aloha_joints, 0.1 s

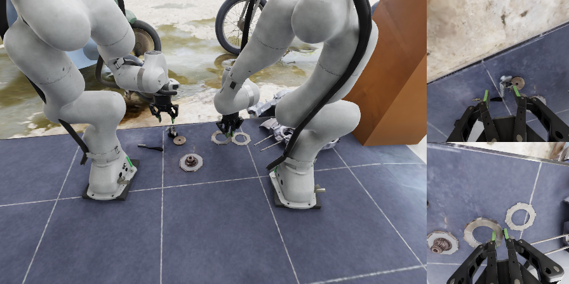R joints -8 -11 68 -166 28 160 10, 208 -117 64, 1 0 -100, 41 -91 0, 23. L joints 6 -22 -52 -169 -36 149 -6, 258 198 95, -1 -1 -100, -7 -100 1, 62. Camera -610 -80 788, 72 4 -69, 5 -100 0
[0.109, -0.392, -0.908, -2.946, -0.636, 2.608, -0.097, 0.71, -0.141, -0.184, 1.189, -2.897, 0.489, 2.795, 0.176, 0.26]

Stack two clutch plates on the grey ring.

[0.109, -0.392, -0.908, -2.946, -0.636, 2.608, -0.097, 0.71, -0.186, -0.162, 1.359, -2.837, 0.454, 2.772, 0.404, 0.00]
